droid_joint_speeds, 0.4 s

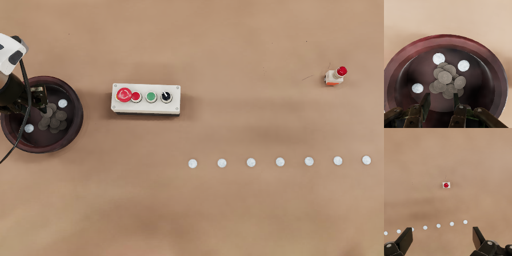R joints -2 -6 1 -100 0 95 5, 528 -523 449, 4 -1 -100, -8 -100 1, 88. L joints -17 14 -11 -128 -8 136 -35, 453 264 97, -14 -11 -98, 24 -97 7, 37. Camera 267 -113 892, 18 -2 -98, 2 -100 2

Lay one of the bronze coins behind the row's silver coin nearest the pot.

[0.00, 0.00, 0.00, 0.00, 0.00, 0.00, 0.00, 0.00, 0.00, -0.04, -0.01, -0.29, -0.29, 0.59, -0.28, 0.57]
